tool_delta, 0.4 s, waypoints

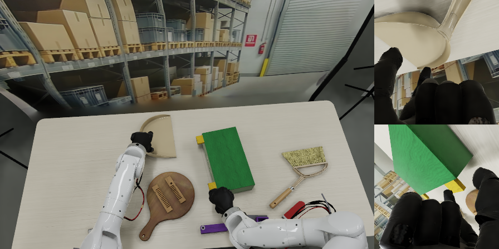R 129 1253 346, -16 96 22, 32 26 -91, 45, tips 3 -108 207, 10 -165 201, -3 -123 128, 10 -123 116, 29 -121 107. L -196 1236 585, 34 92 17, -28 -7 96, 45, tips -14 116 224, -10 169 207, -14 122 126, 0 125 114, 14 123 106. Camera 1369, -1 87 49, 100 1 0

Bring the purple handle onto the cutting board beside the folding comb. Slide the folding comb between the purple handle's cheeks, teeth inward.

R498543513494496508503t500500500i500500500 L475479500520519542503t500500500
